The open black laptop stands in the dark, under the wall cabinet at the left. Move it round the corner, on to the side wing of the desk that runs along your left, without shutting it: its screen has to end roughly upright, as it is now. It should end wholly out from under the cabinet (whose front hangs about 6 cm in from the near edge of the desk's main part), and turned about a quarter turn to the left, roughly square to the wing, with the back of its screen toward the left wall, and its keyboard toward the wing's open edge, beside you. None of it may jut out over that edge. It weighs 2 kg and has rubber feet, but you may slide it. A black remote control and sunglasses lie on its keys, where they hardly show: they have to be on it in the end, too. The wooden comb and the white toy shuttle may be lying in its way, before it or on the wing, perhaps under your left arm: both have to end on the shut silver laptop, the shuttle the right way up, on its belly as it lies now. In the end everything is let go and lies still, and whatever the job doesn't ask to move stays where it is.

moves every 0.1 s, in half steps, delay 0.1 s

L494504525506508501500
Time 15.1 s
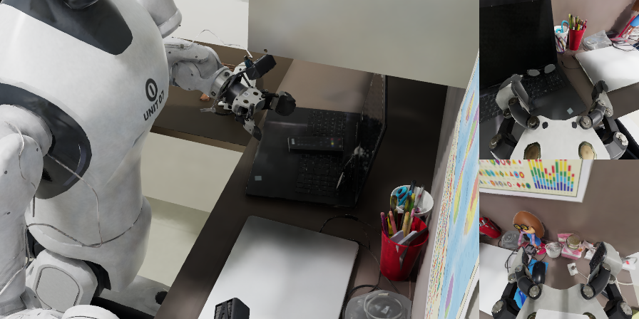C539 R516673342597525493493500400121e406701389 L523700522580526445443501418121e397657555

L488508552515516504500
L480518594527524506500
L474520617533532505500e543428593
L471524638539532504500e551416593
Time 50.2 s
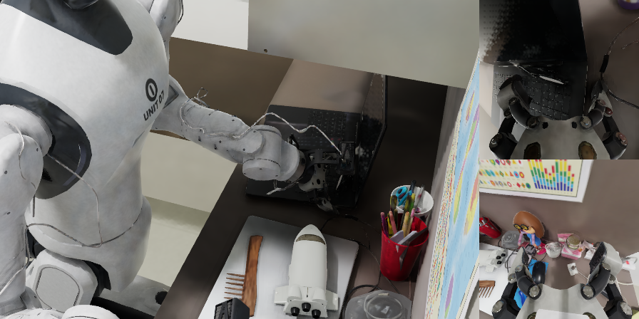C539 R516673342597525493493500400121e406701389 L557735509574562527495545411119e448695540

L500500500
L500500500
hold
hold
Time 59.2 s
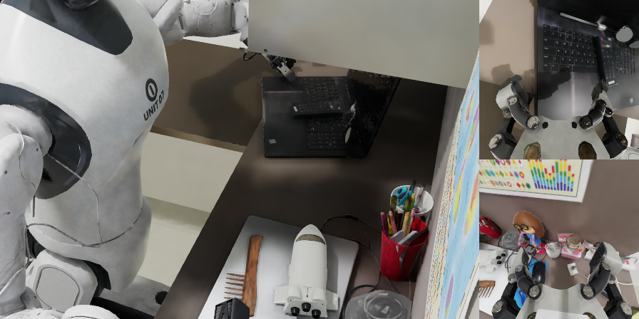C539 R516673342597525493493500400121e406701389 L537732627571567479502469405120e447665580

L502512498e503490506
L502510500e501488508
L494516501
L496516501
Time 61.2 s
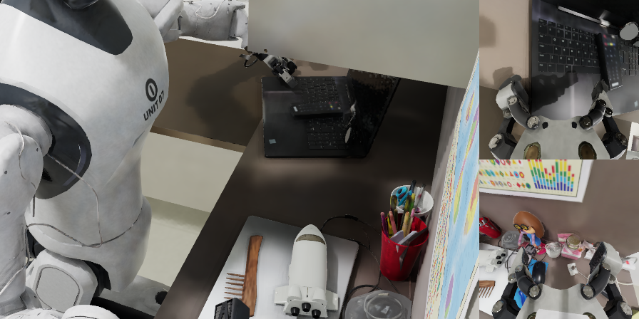C539 R516673342597525493493500400121e406701389 L538735624572566480502469405121e445663581

L483510482499504506500
L481506481499500504500
L481506479
L478504477498498502500
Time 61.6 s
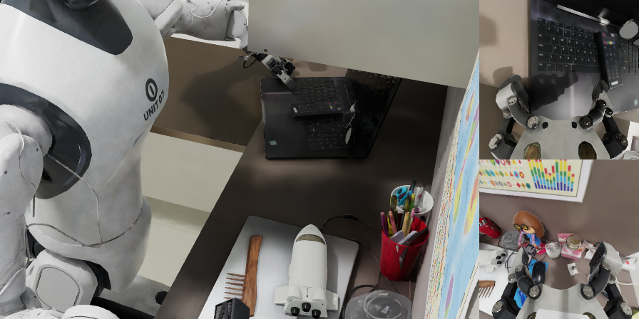C539 R516673342597525493493500400121e406701389 L536735622572567481503469405121e441661581

L479504479498496502500
L476504477498496502500
L476504475498494502500
L478504473498494502500
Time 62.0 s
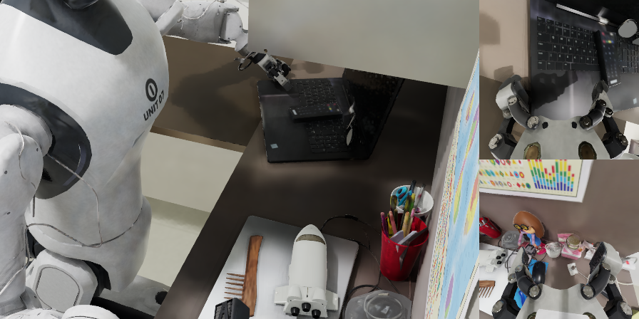C539 R516673342597525493493500400121e406701389 L533735619572567484508469405121e434661580

L477504471498496502500e463490494
L477506471498496502500e465490493
L477506471498496502500
L479506471498496502500
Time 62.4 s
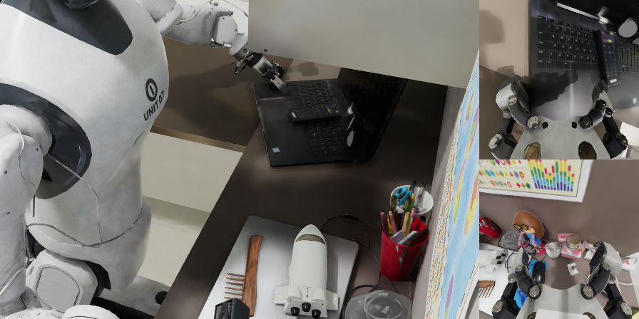C539 R516673342597525493493500400121e406701389 L529735615573567488513469406121e427660578

L479506471498494502500
L479504471498494502500
L479504469496496501500
L479506469496496501500
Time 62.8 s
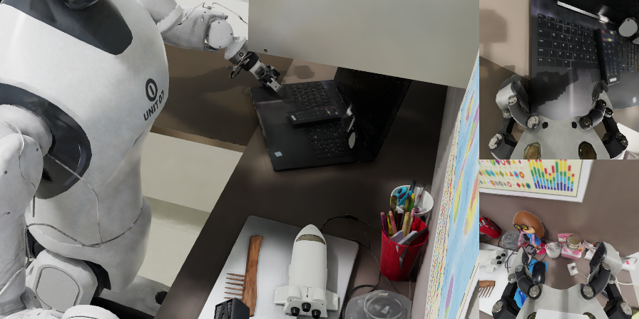C539 R516673342597525493493500400121e406701389 L527735612574567492518469407121e421660575

L481506471498494502500
L481506469498496502500
L481506467498496502500
L481506467498494502500
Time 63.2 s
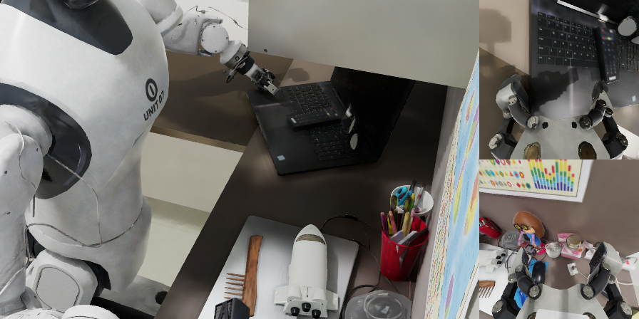C539 R516673342597525493493500400121e406701389 L524735608574567496523469408121e416661571

L482504464496496503500
L483504466496496501500
L485504466496496501500
L485506466498496502500
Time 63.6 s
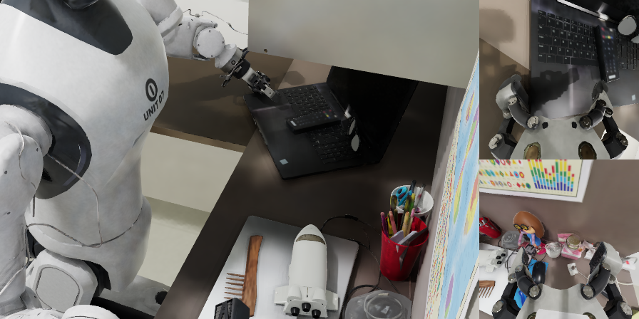C539 R516673342597525493493500400121e406701389 L521735604574567499528468409121e411661568

L486506464498496502500
L486504462496496501500
L488504461496496501500
L488504463496494501500
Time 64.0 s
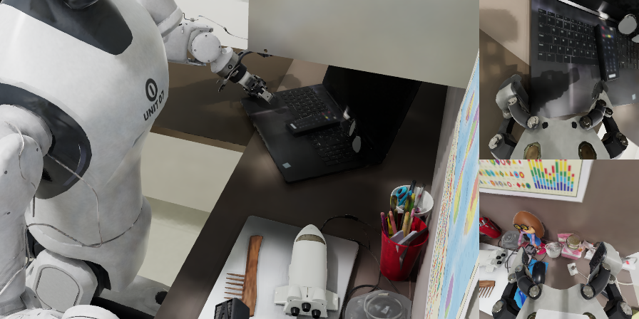C539 R516673342597525493493500400121e406701389 L519735600574567503533469411121e407661564

L488504461496494501500
L488504461496496501500
L490504461496496501500
L490504461496496501500
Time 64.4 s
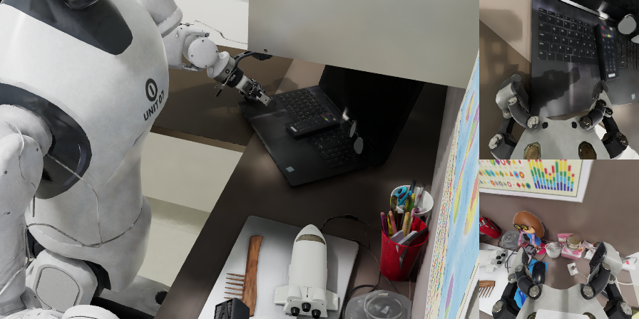C539 R516673342597525493493500400121e406701389 L517735596574567508538469413121e404661560

L490504459496496501500
L492504459496496501500
L492504459496496501500
L492504459496496501500
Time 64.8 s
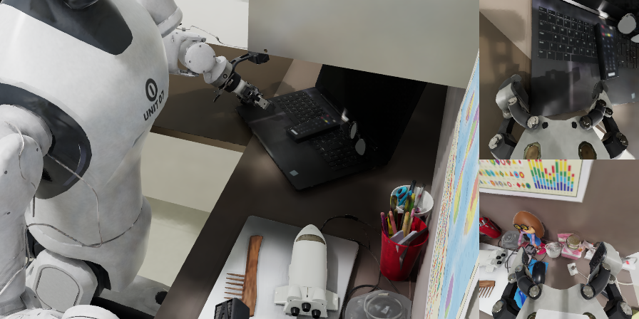C539 R516673342597525493493500400121e406701389 L515735591573567511542469415121e401662556

L492504459496496503500
L492504459496496501500
L494502458496496501500
L494502458496494501500
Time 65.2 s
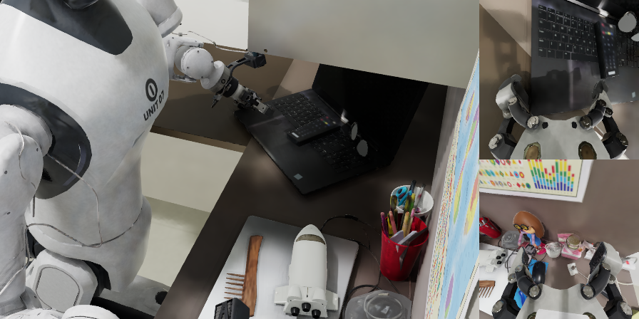C539 R516673342597525493493500400121e406701389 L513735587572567515546469417121e398662552

L496502458496496501500
L496502458494496501500
L496502460494496499500
L498502458496496499500
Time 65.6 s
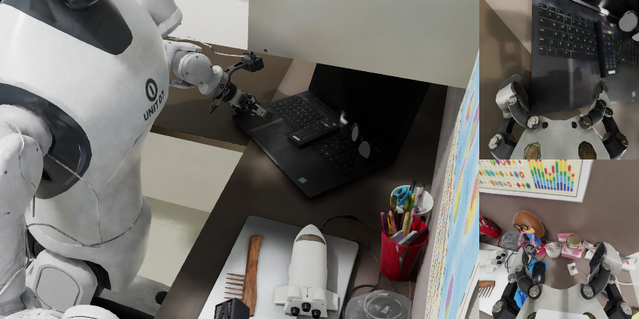C539 R516673342597525493493500400121e406701389 L512735582572567519551468420121e396662548

L498502458496496501500
L497502456496496501500
L498502458496496499500
L500502460494496499500
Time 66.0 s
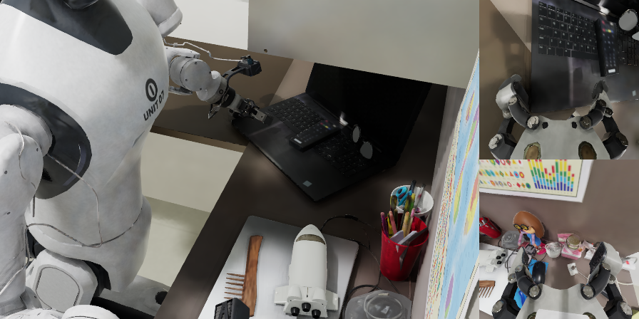C539 R516673342597525493493500400121e406701389 L511735577571567523555469422121e395663544

L500502460494496501500
L500502462494496501500
L502502463494498499500
L498502488498498498500
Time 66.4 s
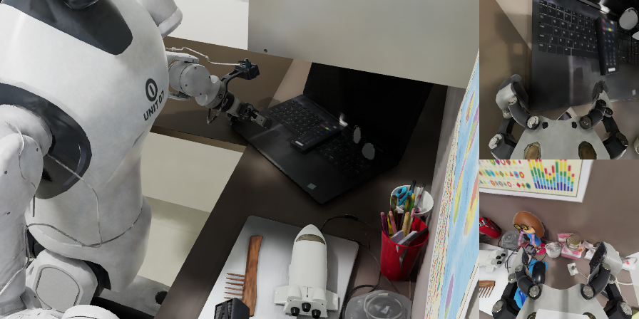C539 R516673342597525493493500400121e406701389 L510735574569568525558469425121e394663541

L495502509502498500500
L495502509
L497500507
L499498504
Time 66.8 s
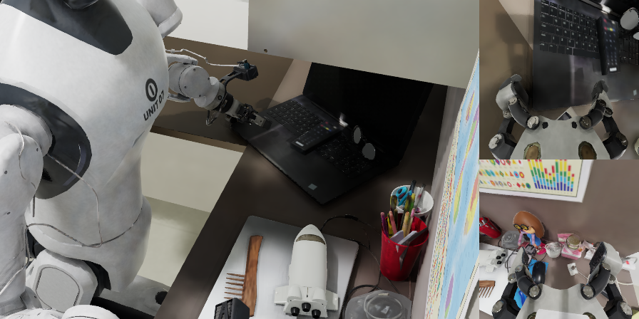C539 R516673342597525493493500400121e406701389 L509735574569567526558469425120e393663540

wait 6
L502472500
L504446499504500499500
L524434486518500497500
L540436472526502498500
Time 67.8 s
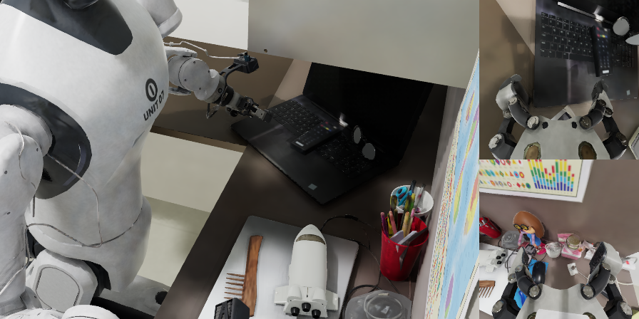C539 R516673342597525493493500400121e406701389 L510727575569566532559475424120e394663541

L564458446532506495500
L579478435537508492500
L587494424531510493500
L588500428528510496500
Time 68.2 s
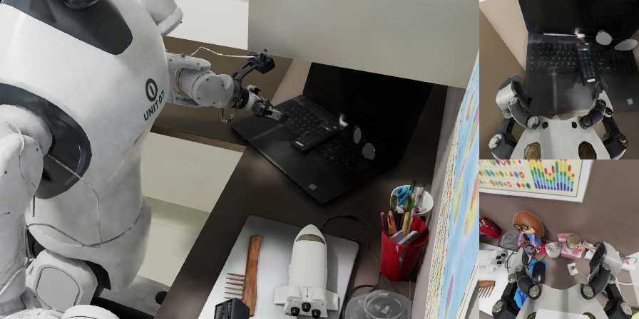C539 R516673342597525493493500400121e406701389 L524720566572553545556495417120e402670545

L592500427520508499500e586584495
L596500428514506500500e593586473
L606498427507502503500
L614496426505502505500
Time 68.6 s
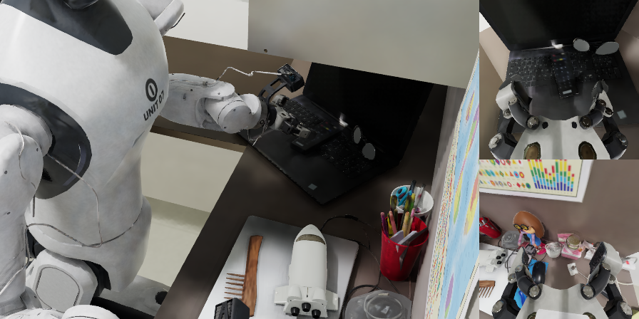C539 R516673342597525493493500400121e406701389 L542721553572549550553507416120e421685543

L623490430505500509500e645570441
L623496434506494515500e649562404
L611500448506486523500
L603500462509484531500
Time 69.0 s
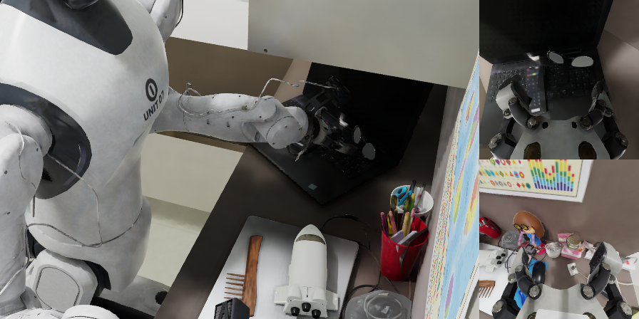C539 R516673342597525493493500400121e406701389 L564722542562554556555520419120e450696531

L588500478509480533500e645494391
L573504487509476533500e630476383
L553524490505478530500
L546530495504482526500
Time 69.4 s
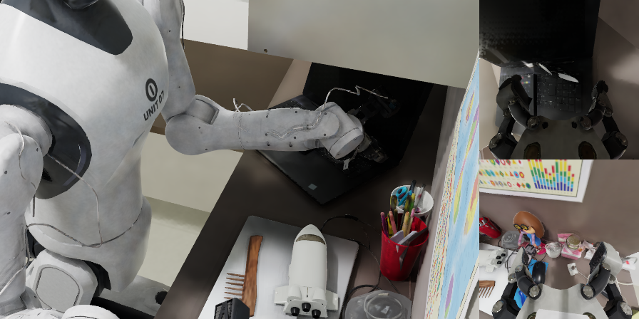C539 R516673342597525493493500400121e406701389 L578724540539561569560540430120e475694515

L528534498502488516500e557468449
L518532497501494506500e527480449
L503526491
L499508496
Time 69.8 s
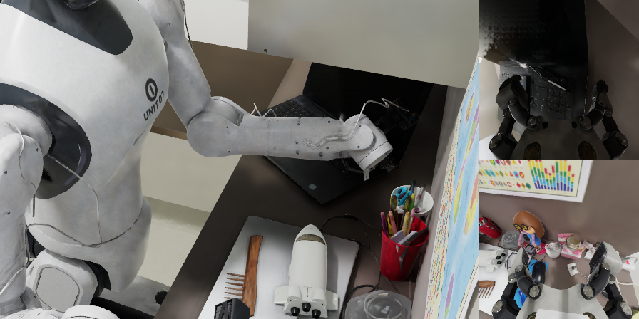C539 R516673342597525493493500400121e406701389 L581730540530563572560546434120e484689507

L502496498
L502496498
L502496498
hold
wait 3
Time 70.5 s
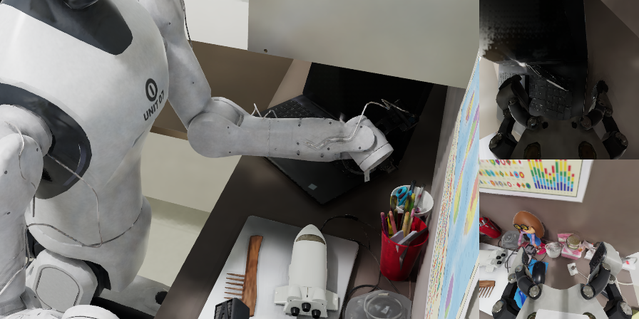C539 R516673342597525493493500400121e406701389 L582730540530563572561545435120e484689506

hold
L498504500
L496510503
L494512503
L494516503e491496467
L496516501e494494460
L495520495
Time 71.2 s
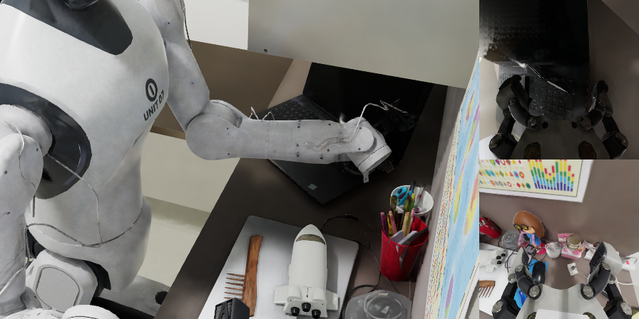C539 R516673342597525493493500400121e406701389 L581732540531563572561545435120e484689504

L498514500
L500514500
L500510500
L500510500e500496486
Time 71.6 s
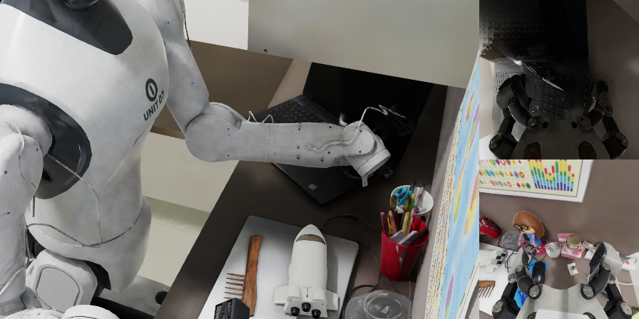C539 R516673342597525493493500400121e406701389 L581734540530563572561545435120e483688501

L500510502e502496486
L498514498
L500512500
L500514498
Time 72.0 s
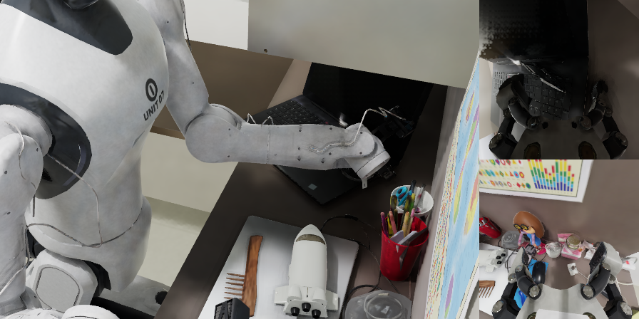C539 R516673342597525493493500400121e406701389 L581735540531562572561545435120e483688500

L500500500500500500500
L500500500
hold
hold
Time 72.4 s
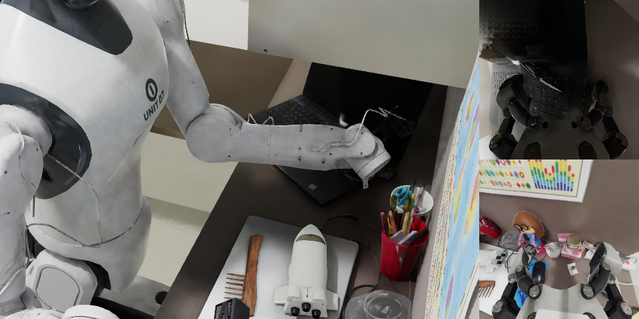C539 R516673342597525493493500400121e406701389 L581735540531562572561545435120e484688500

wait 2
L497502505
L491502509500502502500
L488502514
L488502516
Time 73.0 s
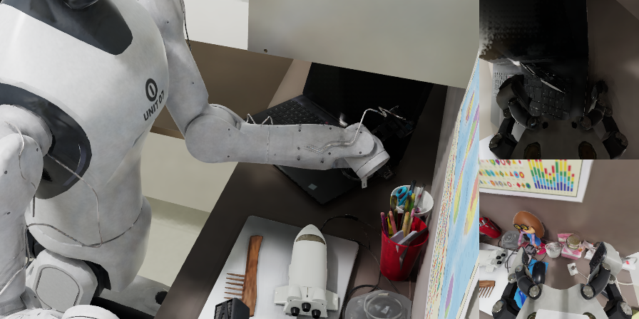C539 R516673342597525493493500400121e406701389 L581735541531562572560545434120e483688500

L488502516500498502500
L488502516502496502500
L489502518
L487500520
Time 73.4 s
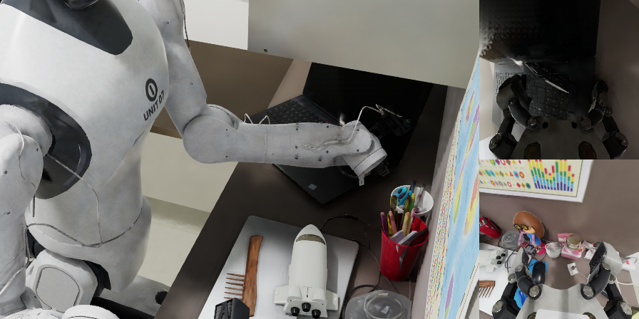C539 R516673342597525493493500400121e406701389 L580735543531563572560545435121e482689501

L486500526502496502500
L484498529502494502500
L483496535502494502500
L484494539504494499500
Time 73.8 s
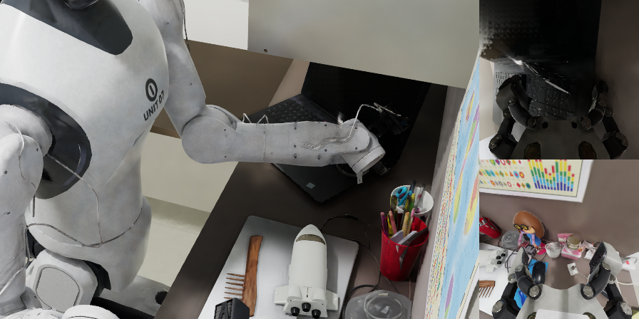C539 R516673342597525493493500400121e406701389 L578735545529563572560546435121e481690501

L486494539504494499500
L486496539504494499500
L486496541504494499500
L484496543502494500500e492504501
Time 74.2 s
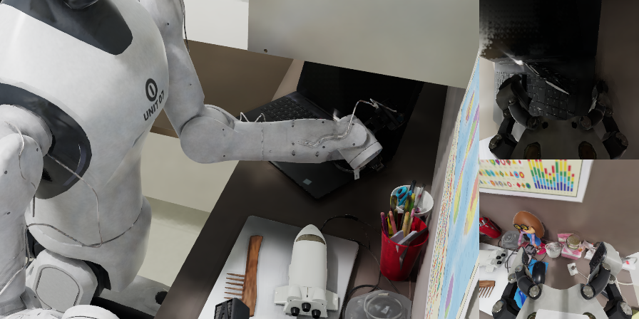C539 R516673342597525493493500400121e406701389 L576735549528563573562546436121e480690502

L484494543502494500500e492504501
L482494541504492499500
L484496541504494499500
L481496545504494499500
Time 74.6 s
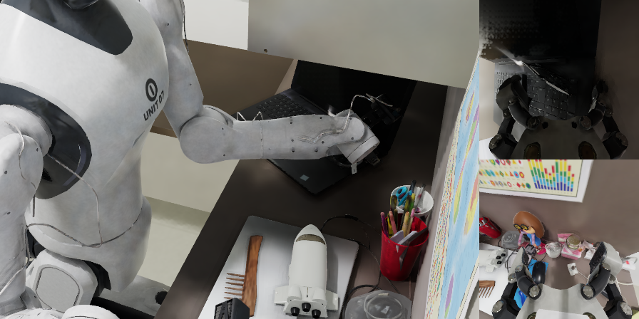C539 R516673342597525493493500400121e406701389 L574735553526563573563546437121e479691503

L479494550504492499500
L481494547504492499500
L481496545504492499500
L481494545504494499500
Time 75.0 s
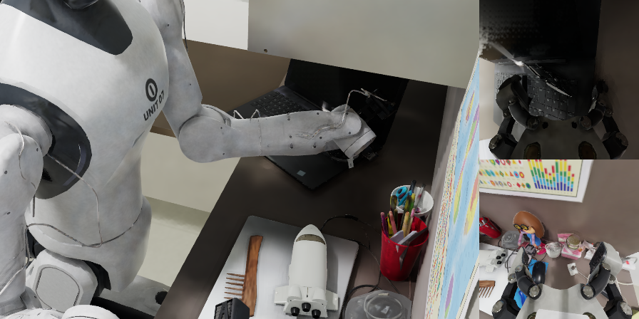C539 R516673342597525493493500400121e406701389 L571735559524563574565546440121e478692505

L481494547504494499500
L481494547504492499500
L481494547504492499500
L481494545502492500500
